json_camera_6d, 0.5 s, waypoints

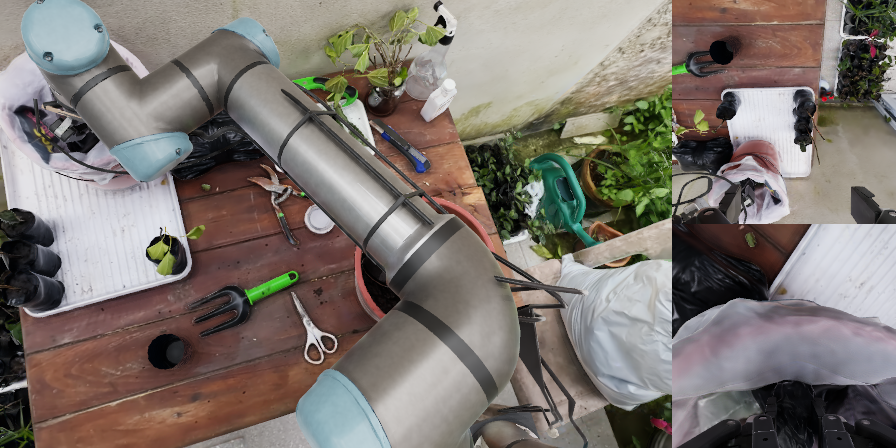R -378 -167 752, -36 7 93, -61 74 -29, 31. L -380 105 392, -22 -23 95, -96 22 -17, 88. Camera 885, 13 -27 -95
{"right": {"position": [-0.378, -0.167, 0.752], "rotation": [0.707, 0.669, 0.230, -0.606, 0.740, -0.290], "gripper": 0.031}, "left": {"position": [-0.380, 0.105, 0.392], "rotation": [0.166, 0.950, 0.265, -0.962, 0.216, -0.169], "gripper": 0.088}}

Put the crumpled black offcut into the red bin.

{"right": {"position": [-0.377, -0.165, 0.755], "rotation": [0.710, 0.668, 0.222, -0.605, 0.740, -0.293], "gripper": 0.058}, "left": {"position": [-0.380, 0.105, 0.392], "rotation": [0.166, 0.950, 0.265, -0.962, 0.216, -0.169], "gripper": 0.088}}
